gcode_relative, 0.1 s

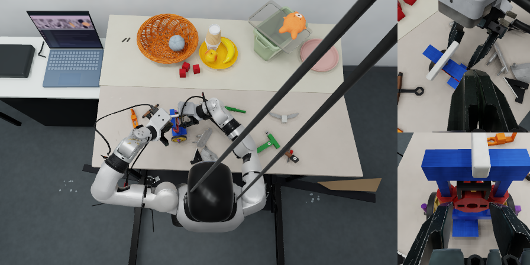R 318 111 106, -11 75 -65, 99 12 -3, 37. L 269 139 192, 52 -53 -67, -72 -69 0, 0. Camera -37 39 1046, 31 0 -95, 1 -100 1

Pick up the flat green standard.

T1 G91 G1 X0.0 Y0.0 Z0.0 A0.0 B0.0 C0.0 S36.0
